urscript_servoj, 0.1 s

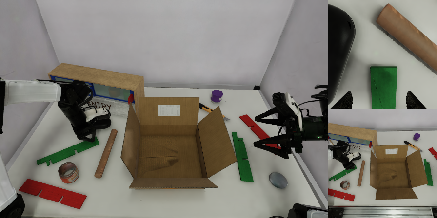R joints -10 56 58 -72 -63 -68, 188 -276 274, 29 86 -42, -94 33 1, 95. L joints -16 107 71 -46 7 41, 347 281 52, 11 -16 -98, -84 -55 -1, 68. Camera -183 -18 678, 74 0 -67, 2 -100 2
servoj([-0.1692, 0.9738, 1.0038, -1.2536, -1.1055, -1.1818]) # right
rq_move(0) # right
servoj([-0.2727, 1.8602, 1.2468, -0.8086, 0.1246, 0.7131]) # left
rq_move(72) # left

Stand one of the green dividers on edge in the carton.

servoj([-0.2821, 1.8843, 1.2322, -0.7889, 0.1103, 0.6958]) # left
rq_move(71) # left
